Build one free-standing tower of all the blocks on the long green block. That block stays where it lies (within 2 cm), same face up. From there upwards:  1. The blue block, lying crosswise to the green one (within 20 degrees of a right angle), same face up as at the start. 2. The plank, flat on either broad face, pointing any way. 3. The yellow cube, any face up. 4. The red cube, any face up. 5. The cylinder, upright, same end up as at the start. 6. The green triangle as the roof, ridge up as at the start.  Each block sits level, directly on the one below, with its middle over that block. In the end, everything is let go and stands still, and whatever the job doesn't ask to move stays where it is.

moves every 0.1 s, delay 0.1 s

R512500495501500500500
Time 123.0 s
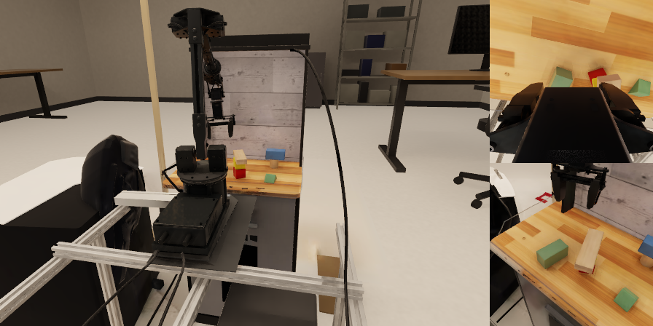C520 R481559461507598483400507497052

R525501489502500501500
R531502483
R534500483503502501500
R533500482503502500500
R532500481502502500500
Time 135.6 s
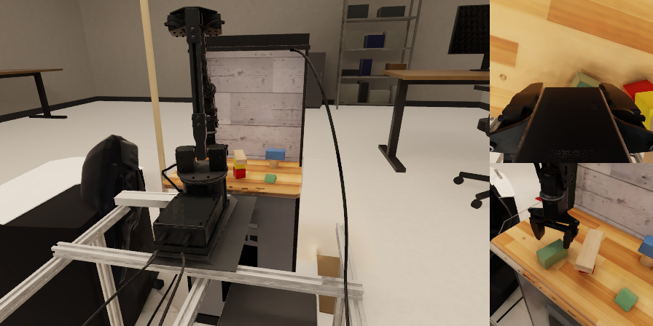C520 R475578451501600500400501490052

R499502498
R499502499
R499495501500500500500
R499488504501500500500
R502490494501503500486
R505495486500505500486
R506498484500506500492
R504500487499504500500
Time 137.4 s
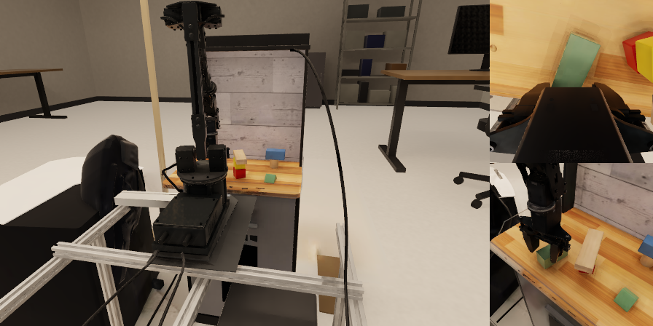C520 R477577441500600498400500503039

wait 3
R500503499
R500506499
R500508498499501500500
R500506498
R500508496
R500508497499500501500
R499508497
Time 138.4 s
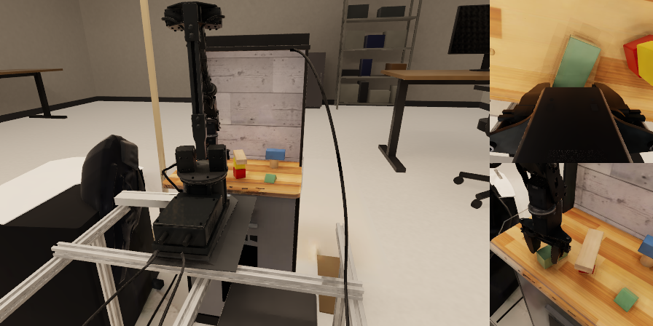C520 R477578441500600499400500503039

R500500500500500500500
R500500500
R500502499
R500502499
R500495501500500500500
R500488504501500500500
R500491505501508500514
R500495506499516500514
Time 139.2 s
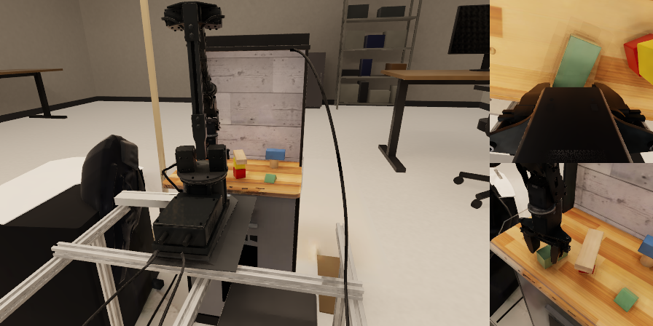C520 R477578441500600499400500504041

R499498507499518500508
R500499508499518500500
R501501506499517499500
R501503507499517499500
R501503504499510499500
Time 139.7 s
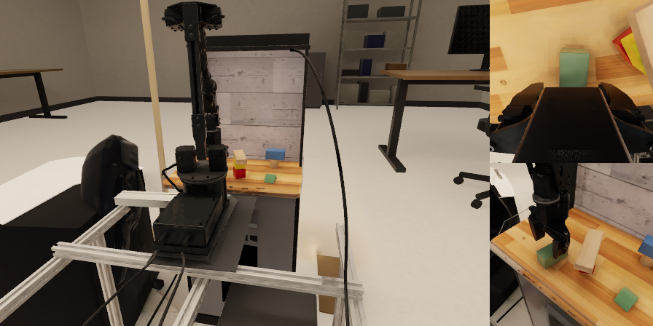C520 R477576445500600500407500537051

R500502501
R499501500500500501500
hold
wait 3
R500503501
R501506502501500500500
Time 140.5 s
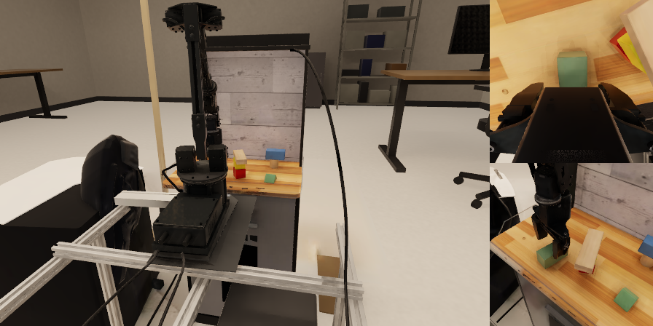C520 R477577445500600499409500542051

R501506502
R500506499
R500507497
R500507496499500500500
R500508494
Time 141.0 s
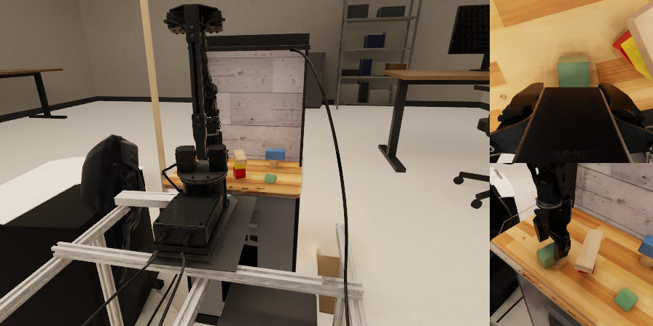C520 R477579446500600500409500542051

R500506495
R500501498
R500498501
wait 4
R500503499500506500500
R500507499500510500500
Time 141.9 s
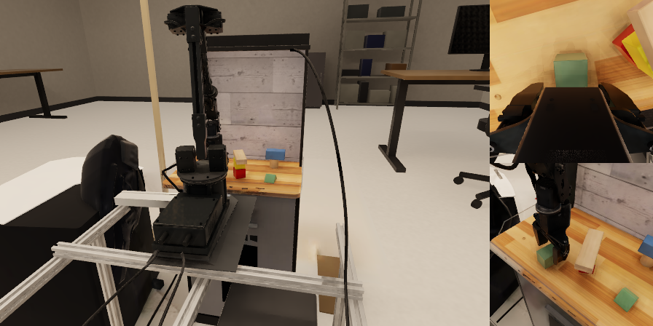C520 R477580445500600499410501543051

R500506498499509500500
R499507498499508500500
R499508499500509501500
R499507498499507501500
R500503498499502500468
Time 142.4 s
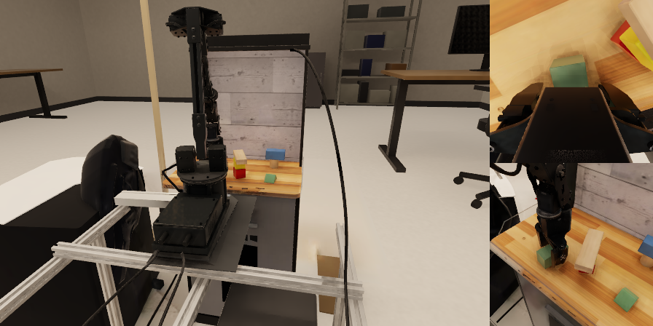C520 R477583445500600499416500554051

R501499501500498499468
R501500500500499499481
R500500500500500500491
R500500500500500500491
R500500500500500500491
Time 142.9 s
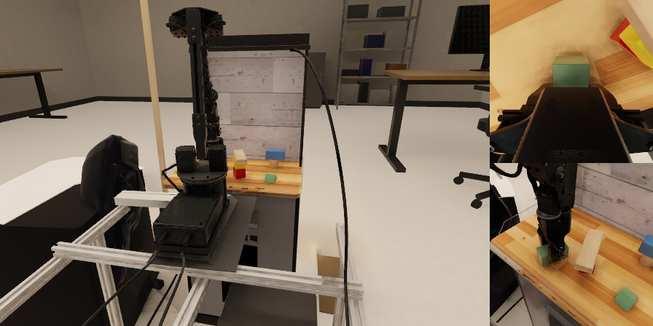C520 R477583445500600499417500555029

hold
hold
R500500500500501500516
R500500500500501500516
R501500500500500500511
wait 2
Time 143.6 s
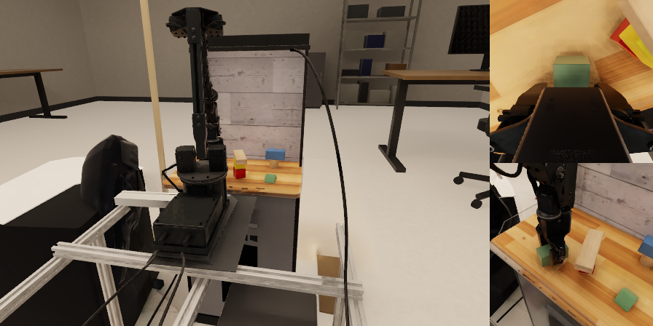C520 R477583445500600499417500555043

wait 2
R501488502501497500509
R503476503501495500509
R503474503502489500505
R502474505503484500500
R503476504502484500500
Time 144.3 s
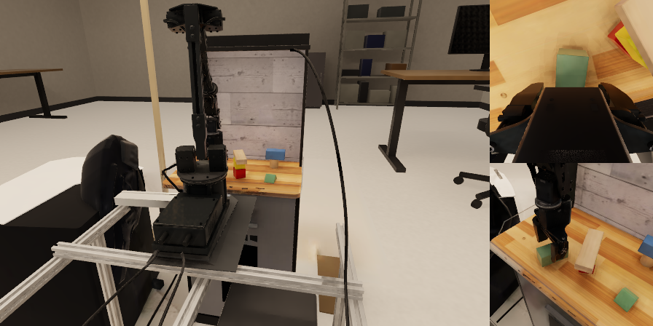C520 R477577445499600498411500546051

R505476505502483499500
R508477506502483499500
R510478506501483500500
R513481507501484500500
R516483508502484499500
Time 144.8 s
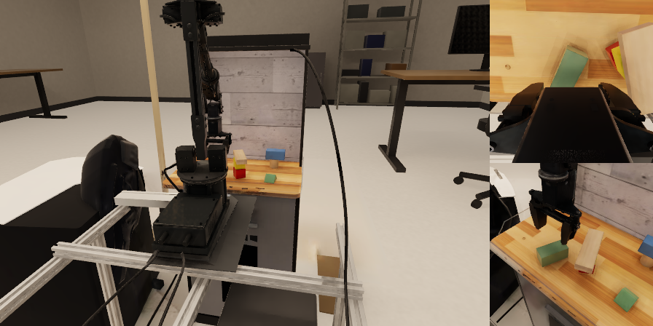C520 R479567447499600498401499514051

R519489508501484499500
R521493509500485500500
R522496509499485500500
R523497509500485500500
R523501508500485500500
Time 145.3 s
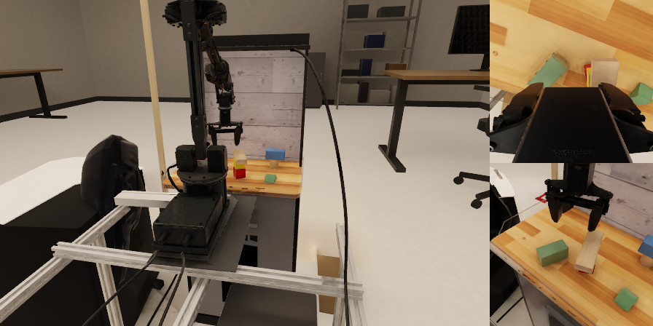C520 R487562451499600500402499481051

R523502508500484499500
R523502508499484499500
R522502508499484500500
R522502508499485500500
R523502508499485500500
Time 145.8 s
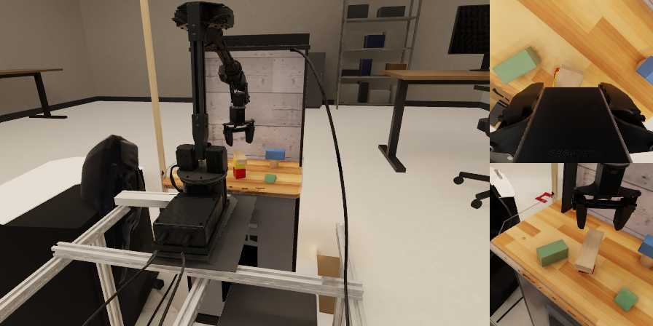C520 R497562456499600500413499451051

R523502508499484500500
R523502508500484500500
R523502508500484499500
R523502507499484500500
R522503507499484500500
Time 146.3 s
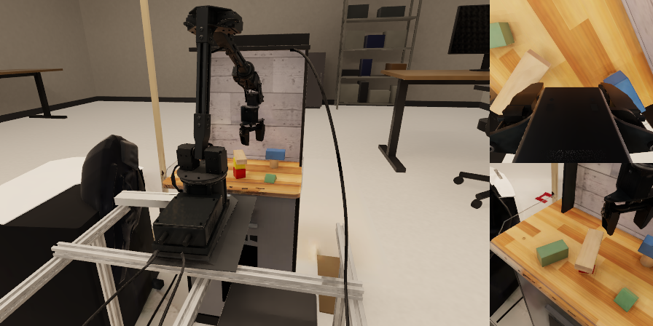C520 R506563461499600500434500425051

R523503507499485500500
R522504507499484500500
R522504507500484500500
R523504507499484499500
R522504507499485500500
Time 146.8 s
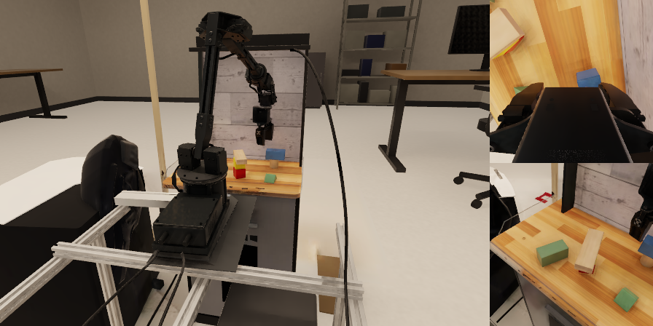C520 R516564465500600500461500408051

R514504503499492500500
R513505502500494499500
R513506503500492498500
R513505504500493498500
R512505503500494499500
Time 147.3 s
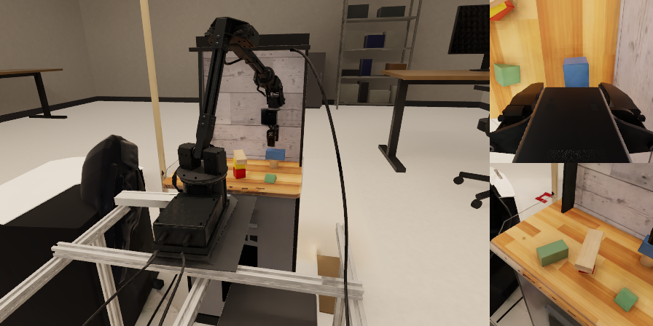C520 R522566467500600499478499402051

R511504503501495498500
R508503501500497498500
R502502500499499500500
R498500500500501501500
R495500499500501502500
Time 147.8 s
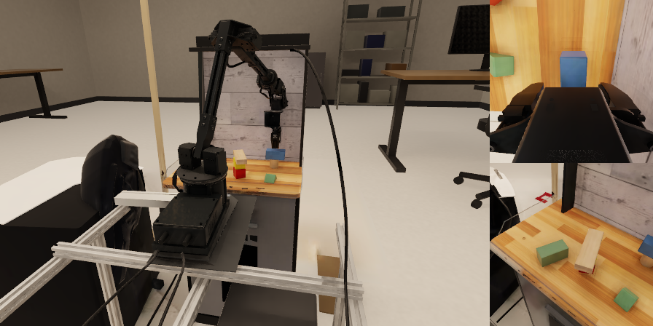C520 R524567468501600498484499401051

R496500499
R498500500
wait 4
R497508501499499500500
R495516501
R495513500
R496514498
R498513501
R498513500
R497512500499498501500
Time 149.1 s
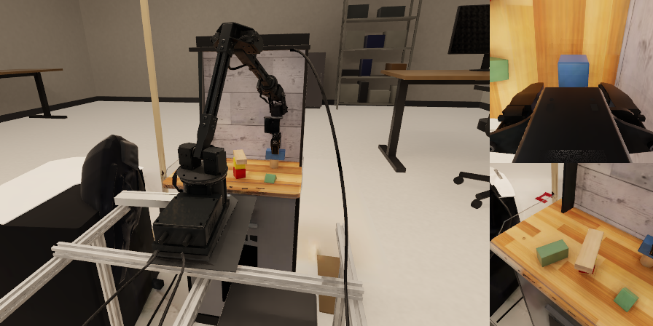C520 R524573468501600498484499401051

R497511499
R497510500500498500500
R497508500
R499503499499500500466
R502498500500501500466
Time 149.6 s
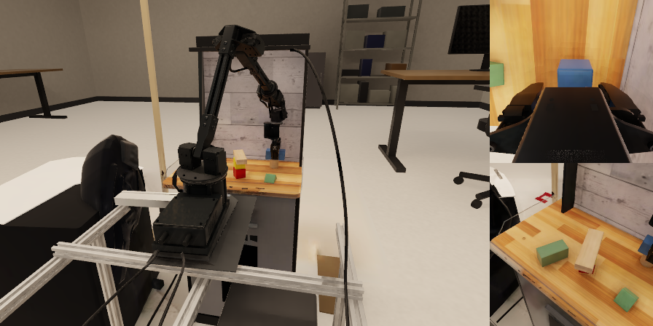C520 R524576467501600498484498401045

R501498500500501500479
R501499501500500500491
R500500501500500500491
R500500500500500500491
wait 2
R500483501501501499490
R500467502501503499490
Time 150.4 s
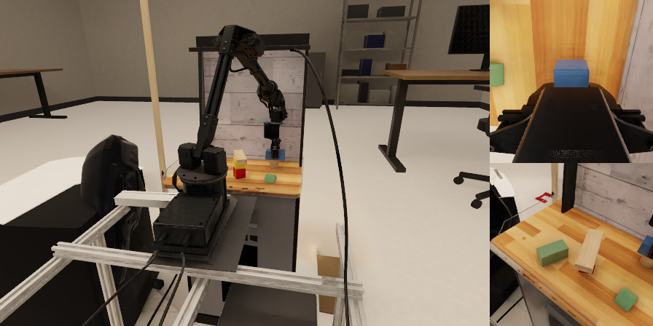C520 R523576467500600498484498401028

R484462494500505500490
R470457489501507499490
R462470486501506499490
R461485487502504499490
R463493487502504499490
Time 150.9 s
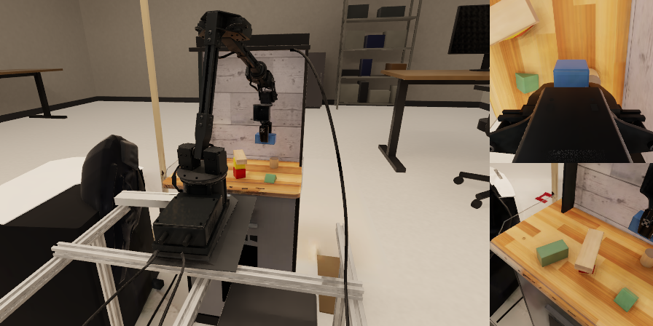C520 R513562462500600497473497404028

R463493487502505499490
R463494487501505500490
R463494487501504500490
R475496492
R475497491502501500490
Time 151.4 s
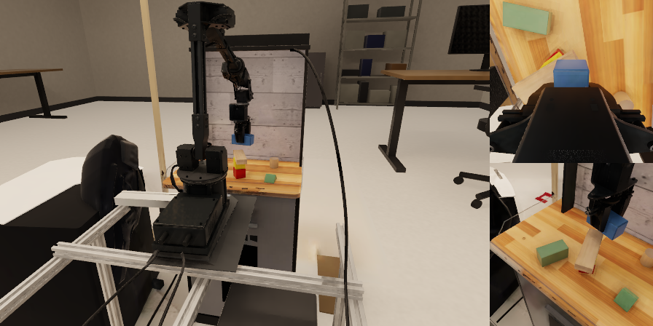C520 R497560454500600496462497407028

R470499487501505500490
R464498485501505500490
R474498492
R478508492501501500490
R478519491500505500490
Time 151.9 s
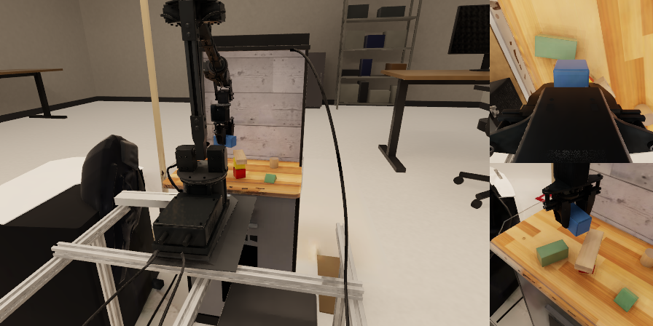C520 R485560449501600497454498411028

R476521488498504500490
R481516491
R488515495500501500490
R493517497499503500490
R495516497499503501490
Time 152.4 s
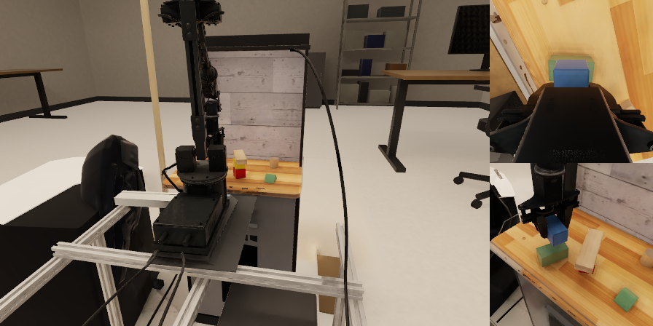C520 R478567446501600499448500415028

R496514497
R497511497499502500490
R497510497
R497509498499501500490
R497506498
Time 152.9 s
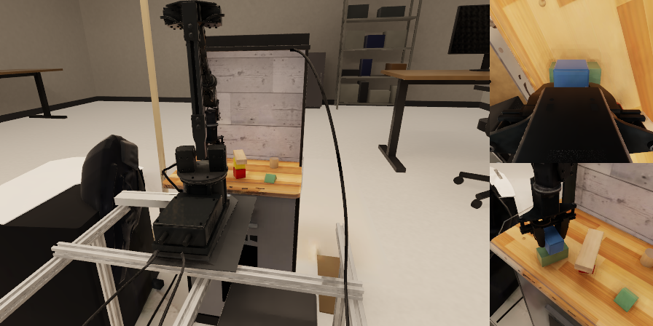C520 R477573446500600499444499417028

R500501500
R503497501500498499490
R502498501
R501499502
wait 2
R500503500
R501505499
R501505499
R500506500
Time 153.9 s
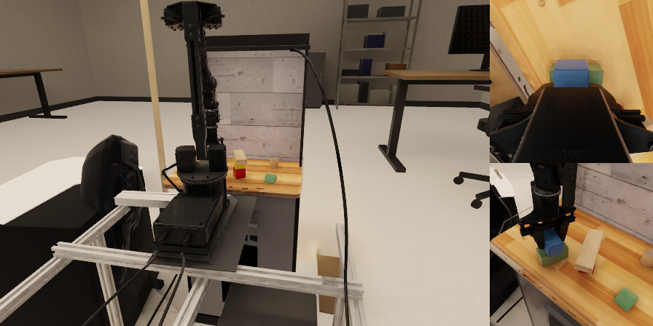C520 R476574446500600498444499417028

R501507499
R501507499
R500506498
R500506498
R501506498
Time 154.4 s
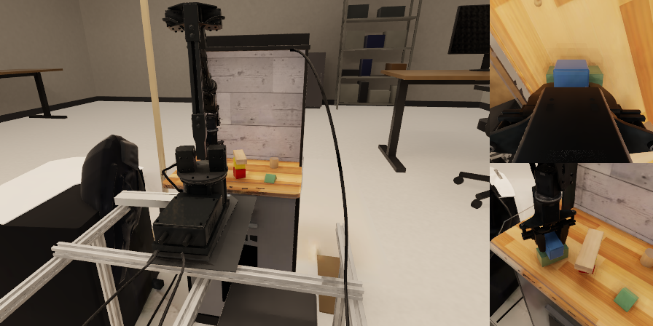C520 R477576446501600498444499417028

R500500500
R500500500
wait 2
R500501500500500500517
R500501500500500500517
R500501499500500500512
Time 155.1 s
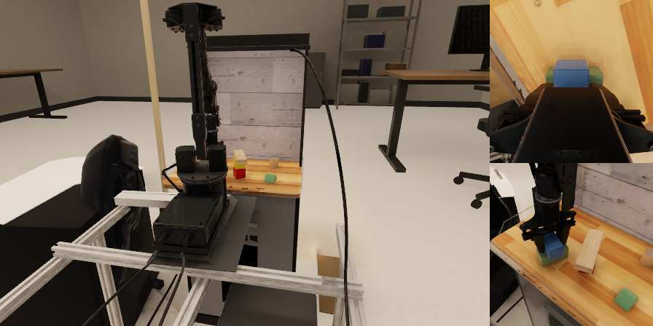C520 R477576446501600499444499417037

hold
hold
hold
hold
R502487501500504500509
R503472502500508500509
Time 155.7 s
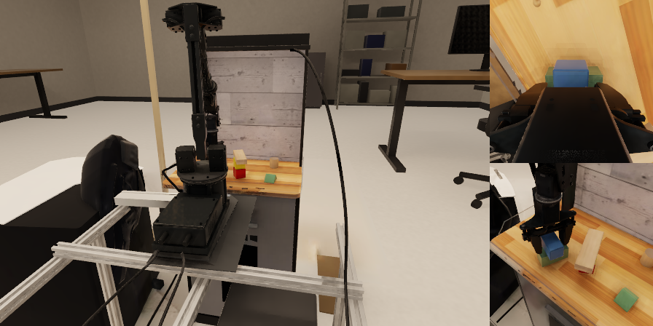C520 R477576446501600498443499418045

R503469503501513500505
R503469506504516500500
R506473504502518500500
R509473504502518500500
R515477504502518500500
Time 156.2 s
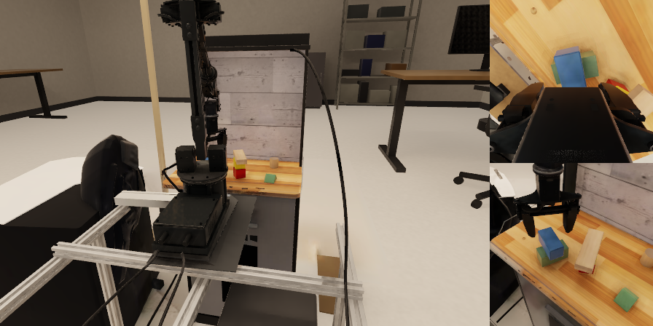C520 R477565445500600497425498434051

R520481504502518499500
R525490504501519499500
R527498503500519500500
R528502504500519500500
R526502505502518499500
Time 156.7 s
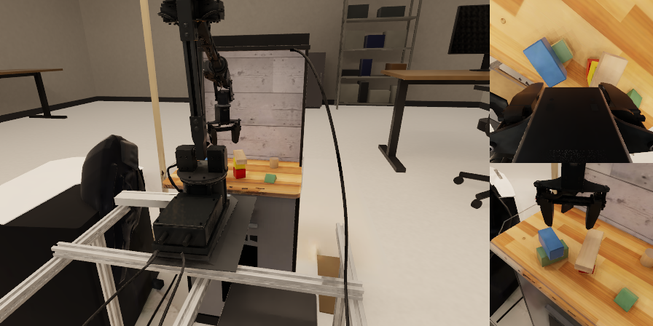C520 R487559447499600499408499460051

R518502504502512499500
R515504503501509499500
R514505504501508498500
R513505503500508498500
R511504503501507499500
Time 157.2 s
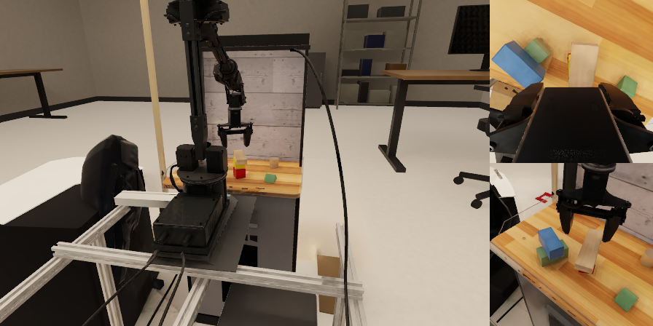C520 R494562447500600499402499479051

R510503503501506499500
R509502503501504499500
R503500501500501500500
R499499499499500501500
R497499498499499501500
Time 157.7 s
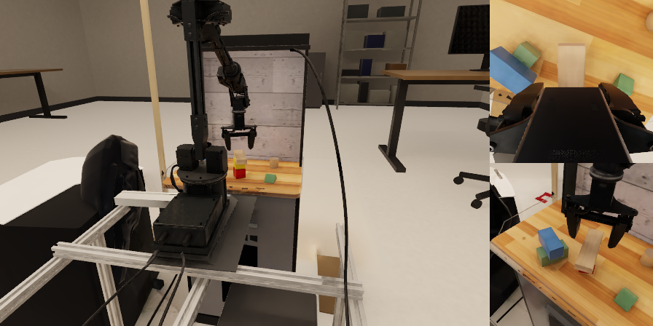C520 R496563448500600499401500485051

R498498500
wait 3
R499505500
R497511499
R498508498499499500500
R499510497
R499511499
R499510498
R499509498
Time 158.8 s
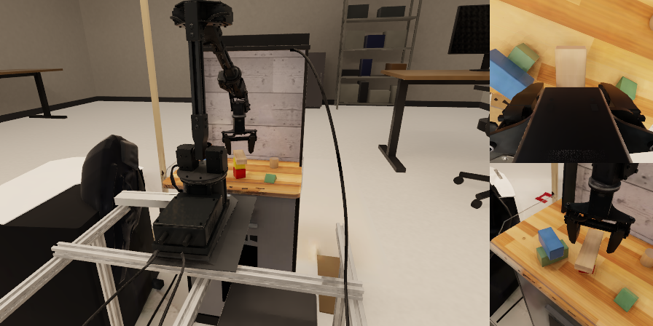C520 R496567448500600499401500485051

R498509498
R498508498
R500503498499500500468
R502499499500501500468
R501499499500501501480
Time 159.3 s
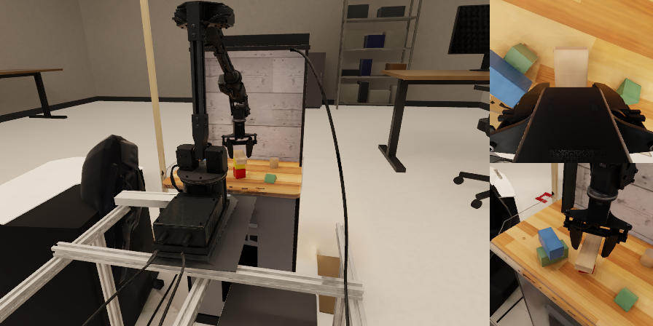C520 R496570448500600499401500485034

R500500500500500501491
R500500500499500500491
R500500500499501500491
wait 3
R494488500500500500490
R488475502501501499490
R477481499501502500490
R468489499502502500490
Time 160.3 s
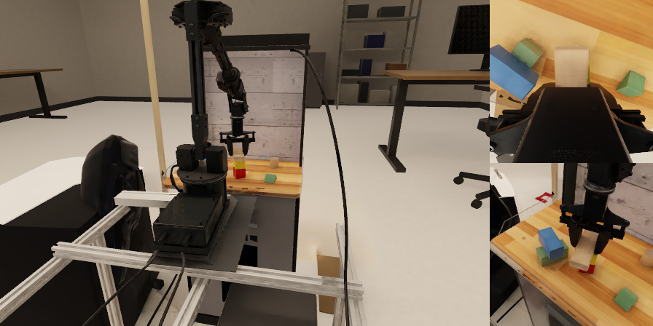C520 R494566447500600497401499488029

R466496495500501500490
R474499494
R479503496500500500490
R483505498500502501490
R484506498500501501490
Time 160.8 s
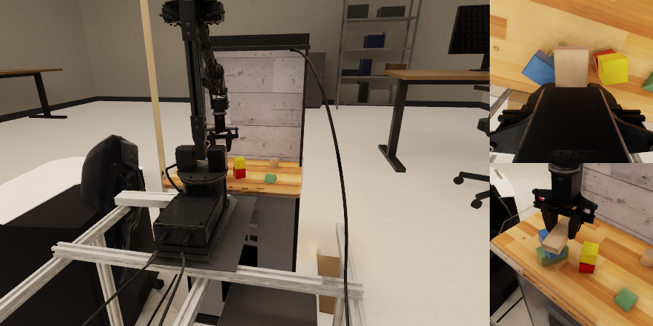C520 R482565446501600498400501492029

R487506498500502501490
R489505498
R490504499
R491504499500501501490
R497501500500501500490
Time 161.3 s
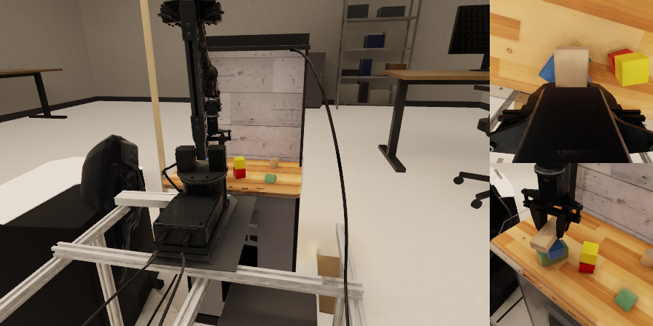C520 R478566446500600499400500494029

R502497501500499499490
R502498500
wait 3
R498503500
R497505500500499500490
R496506499
R496505499
R497506498
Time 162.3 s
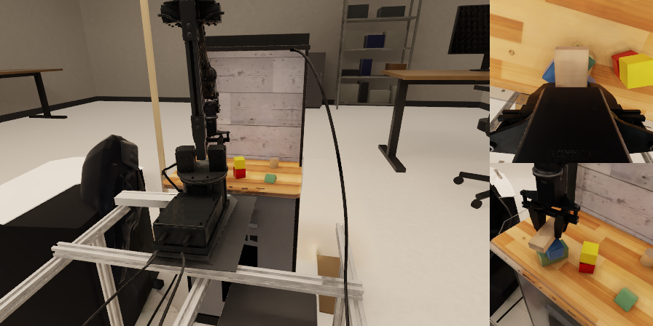C520 R477567446500600499400500494029

R499507499
R499508499
R499508498
R499507498
R499506498
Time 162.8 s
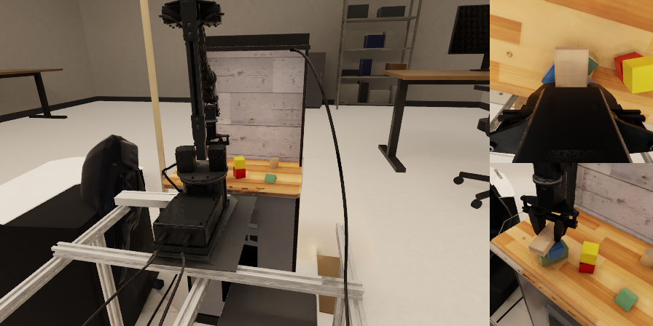C520 R477570446500600499400500494029

R499506498
R499508498
R500500500
R500500500500500500490
R500503499
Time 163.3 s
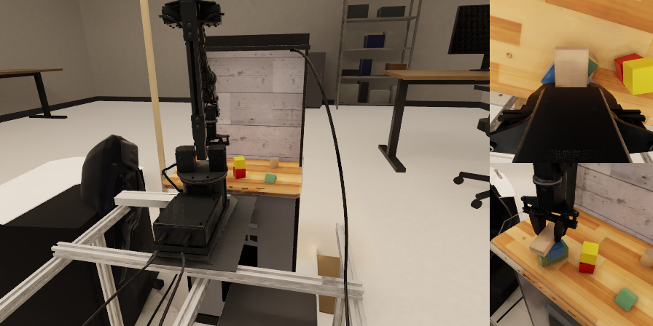C520 R476570446500600500400500494029

R500502499
R500502499499500500516
R500502499499500500516
R500502499500500500512
R500502499
hold
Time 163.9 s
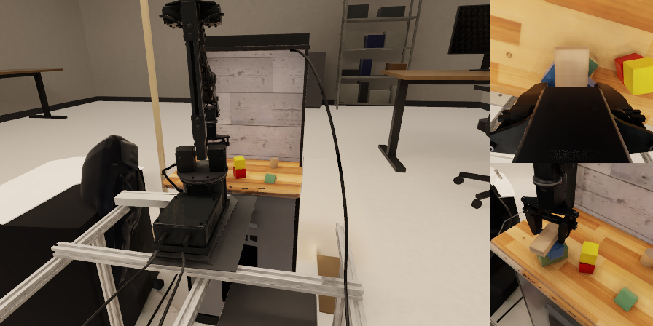C520 R476570446500600499400500494044

hold
hold
R502489501500504500508
R504476503501508500508
R503477504502512500505
R503481506503516500500
